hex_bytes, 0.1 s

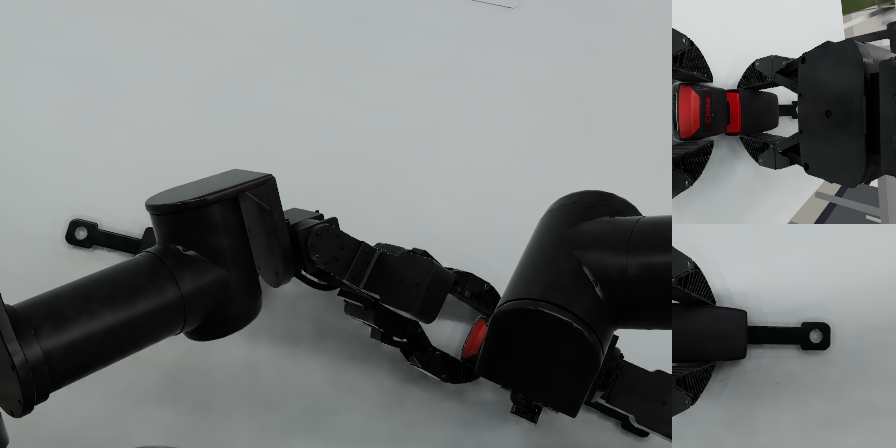R 212 952 -4, 19 98 -9, -42 -1 -91, 50. L 149 948 28, 74 56 -37, -44 0 -90, 53. Camera 970, 0 99 16, 100 0 0

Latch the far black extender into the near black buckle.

800800800800800800EC97E87EF7EE8067F17F7E1F
